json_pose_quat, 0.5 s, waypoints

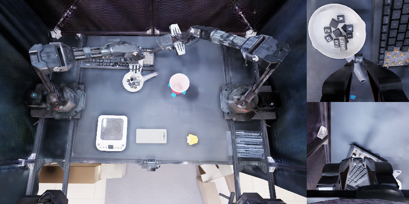R 293 -76 104, 16 53 -83, -90 -28 -35, 23. L 154 72 90, 1 1 -100, 100 -3 1, 13. Camera -254 -15 1004, 25 1 -97, 1 -100 -1
{"right": {"position": [0.293, -0.076, 0.104], "rotation": [0.277, -0.795, 0.533, 0.086], "gripper": 0.023}, "left": {"position": [0.154, 0.072, 0.090], "rotation": [0.000, -0.716, -0.698, -0.007], "gripper": 0.013}}

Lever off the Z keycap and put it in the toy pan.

{"right": {"rotation": [0.277, -0.794, 0.534, 0.086], "gripper": 0.000}, "left": {"position": [0.096, 0.083, 0.038], "rotation": [0.005, -0.718, -0.696, -0.007], "gripper": 0.000}}
